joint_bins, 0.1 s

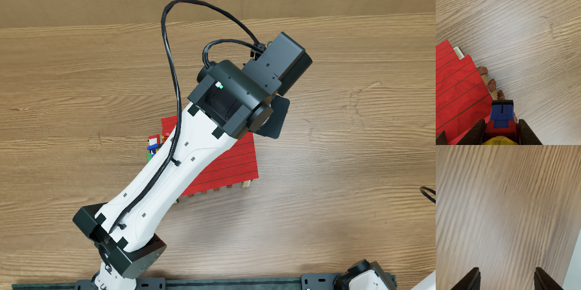R joints -60 56 49 -59 4 10, 100 -449 173, 13 -40 -91, -95 -32 1, 35. L joints -46 114 136 -89 -6 -23, 308 -45 303, 35 -21 -92, -38 -92 7, 20. Camera 34 36 906, 34 -1 -94, -3 -100 0

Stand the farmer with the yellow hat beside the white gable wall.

128 128 128 128 128 128 98 139 122 122 127 130 135 0
